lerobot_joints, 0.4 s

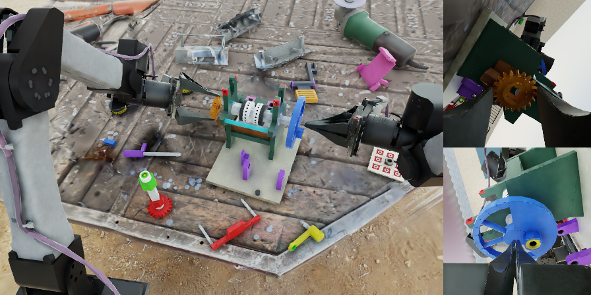R joints 9 117 38 67 -58 100, 347 -78 101, 37 92 -11, -37 3 -93, 0. L joints 1 120 68 -6 65 -64, 398 135 84, 23 -91 -36, 56 -18 81, 50. Camera -82 1 558, 61 15 -78, 15 -99 -8
{"right_j1.pos": 9.0, "right_j2.pos": 117.4, "right_j3.pos": 38.2, "right_j4.pos": 66.7, "right_j5.pos": -58.5, "right_j6.pos": 99.7, "right_grip.pos": 0, "left_j1.pos": 0.6, "left_j2.pos": 120.0, "left_j3.pos": 67.8, "left_j4.pos": -6.2, "left_j5.pos": 65.3, "left_j6.pos": -64.3, "left_grip.pos": 57}

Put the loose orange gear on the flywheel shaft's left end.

{"right_j1.pos": 9.0, "right_j2.pos": 117.4, "right_j3.pos": 38.2, "right_j4.pos": 66.7, "right_j5.pos": -58.5, "right_j6.pos": 99.7, "right_grip.pos": 0, "left_j1.pos": -0.4, "left_j2.pos": 118.4, "left_j3.pos": 66.6, "left_j4.pos": -4.5, "left_j5.pos": 69.3, "left_j6.pos": -67.5, "left_grip.pos": 10}
